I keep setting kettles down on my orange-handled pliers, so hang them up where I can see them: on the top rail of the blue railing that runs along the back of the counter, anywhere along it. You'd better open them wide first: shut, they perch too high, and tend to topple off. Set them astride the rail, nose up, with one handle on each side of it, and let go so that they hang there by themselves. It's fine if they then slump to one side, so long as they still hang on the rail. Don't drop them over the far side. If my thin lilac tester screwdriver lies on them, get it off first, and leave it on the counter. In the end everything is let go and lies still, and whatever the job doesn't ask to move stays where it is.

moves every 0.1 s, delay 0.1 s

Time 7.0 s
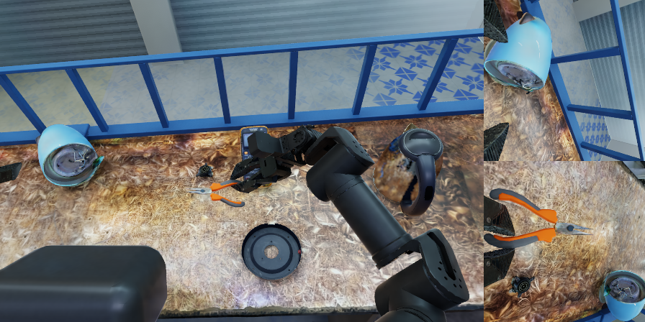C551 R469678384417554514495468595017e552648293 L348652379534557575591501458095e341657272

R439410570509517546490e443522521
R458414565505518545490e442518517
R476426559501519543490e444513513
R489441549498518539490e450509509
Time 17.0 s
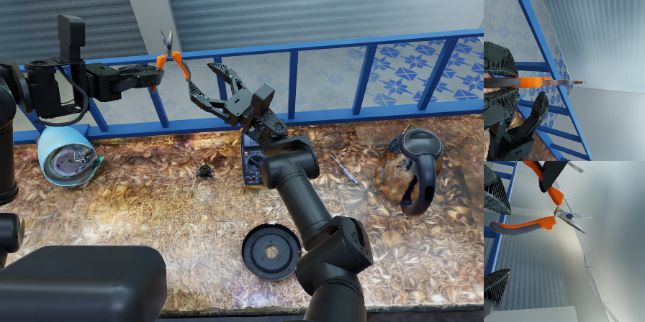C551 R467629428431462561567498574069e528652306 L442620412562540568576492436014e369636319

R615497514500515504500e531495489
R552496502501505503500e513497495
R531500503500504501500
hold
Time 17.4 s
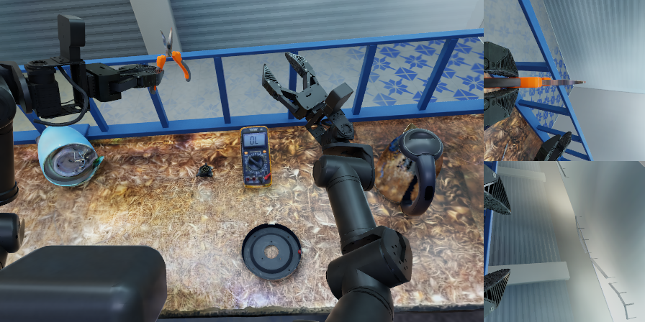C551 R507628433445458572578503562069e540650302 L442620412562540568576492436014e369636319

hold
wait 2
L499499505500498499490e503500501
L498496520500494499490e509496505
L497492538500488498490e517491511
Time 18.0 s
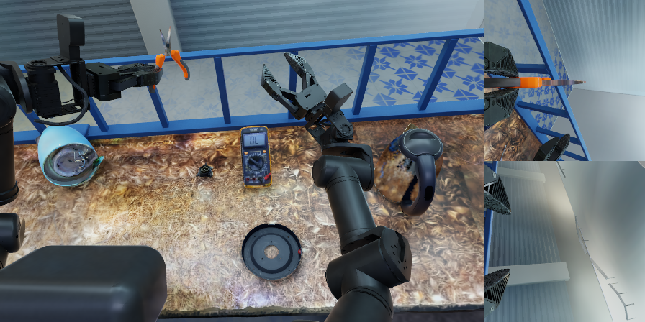C551 R506628433444458572578503562069e540650302 L441620415560539570578492438014e370635320

L496490550500483498490e525486514
L494492555500480499490e530481516
L493495555499479501490e533477516
L492497550498478503490e536474515
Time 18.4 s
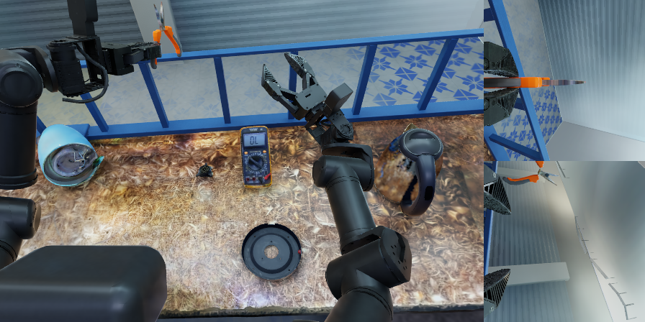C551 R506628433444458572578503562069e540650302 L436616439536538585593491465014e382628325

L492497541499478504490e536473512
L493497530499480506490e533474508
L493498521499483507490e529476506
L496495513500487506490e523481503
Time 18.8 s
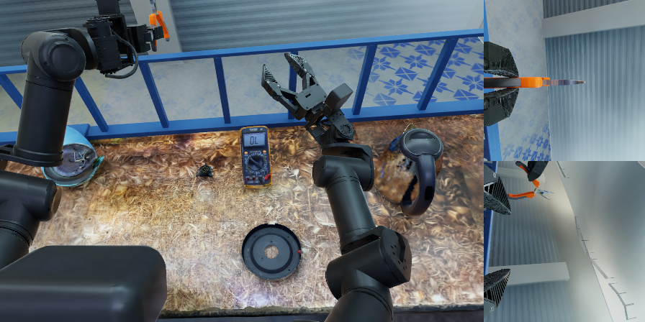C551 R506628433444458572578503562069e540650302 L432616452508541591600497492014e393619329

L498497506500492504490e514488501
L501499501500497502490e506495500
hold
L503500500
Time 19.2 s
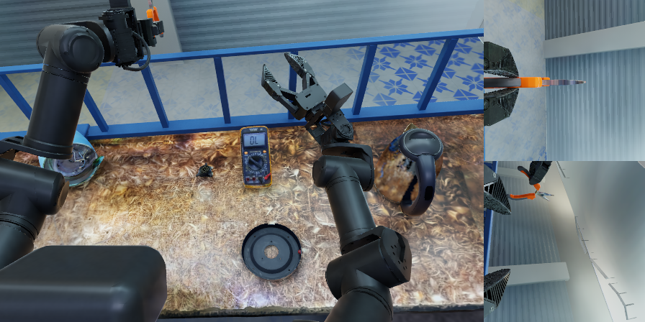C551 R506628433444458572578503562069e540650302 L430615455497541591600501503014e398615330

L503500500
L503500499
L502500499
hold
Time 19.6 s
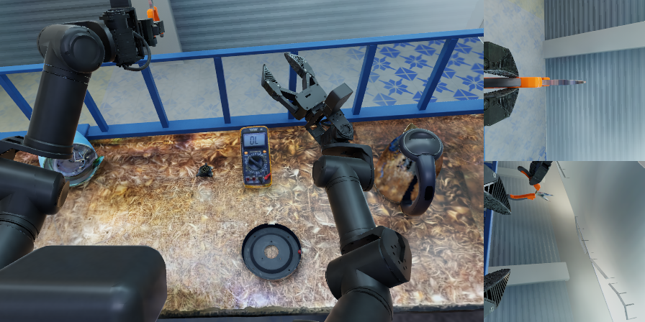C551 R506628433444458572578503562069e540650302 L430614455497541591600501503014e398615329

hold
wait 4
L500514499e497514499
L500545493501500500490e490544493
L497571484e484567485
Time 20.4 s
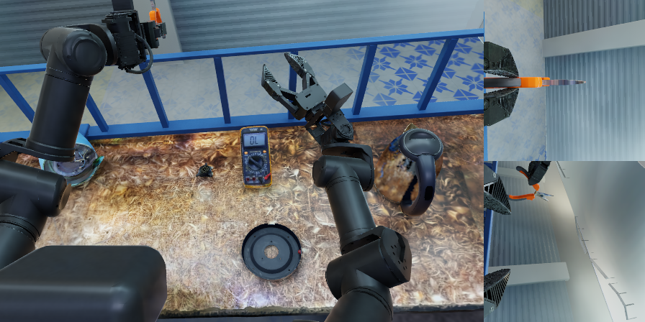C551 R506628433444458572578503562069e540650302 L432618454498539592600501502014e398619329

L498568482e485559483
L500535490e492529490
L499506498
L497497501
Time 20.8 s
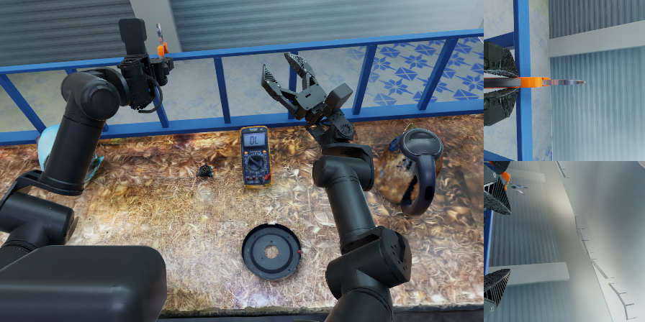C551 R506628433444458572578503562069e540650302 L432637449498540592600501502014e394635325

L497498501
L498499500
hold
hold
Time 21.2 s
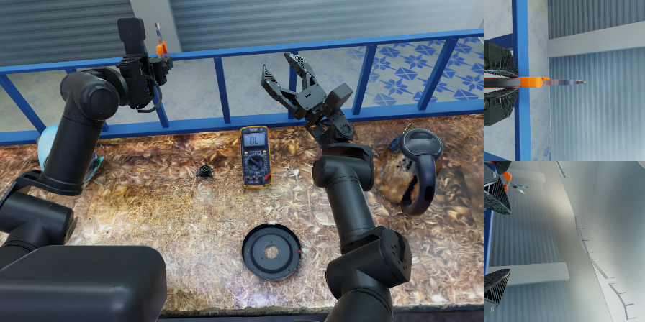C551 R506628433444458572578503562069e540650302 L431637449497540592600501502014e393637324

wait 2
L500506500508500500490
L500510499515500500490
L501518496510501502490
L503516496507501502490e486516490
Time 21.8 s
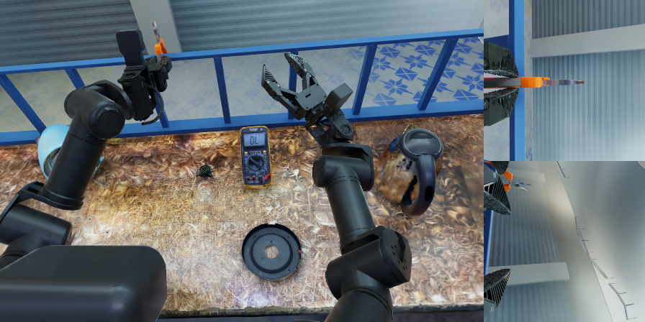C551 R506628433444458572578503562069e540650302 L431639449497527596600501503014e389644321

L501507499509500501490e486511492
L501510498508500501490
L502511498507500502490
L502509498505501501490
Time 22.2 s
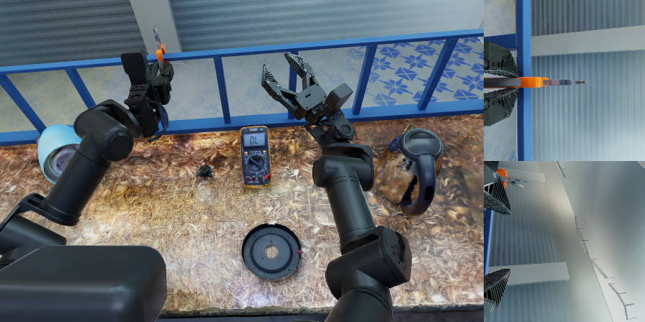C551 R506628433444458572578503562069e540650302 L430640449497515599600500503014e386649317

L502509499505501501490
L501508499506500501490
L501508499503500501540e495502498
L501507499500500501540e495498500
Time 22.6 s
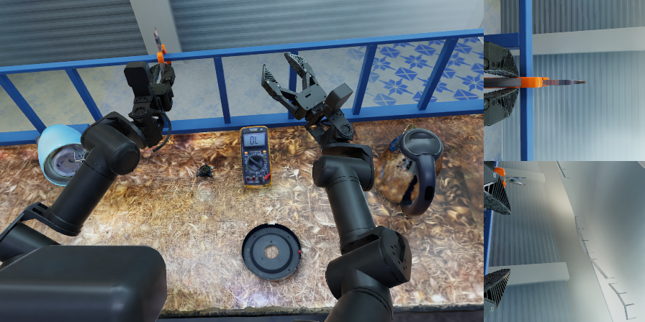C551 R506628433444458572578503562069e540650302 L431642449497507600600500503015e385652315

L500503500499500501540
L501503500499500501536
L500504500500500501523
L500504500500500501513
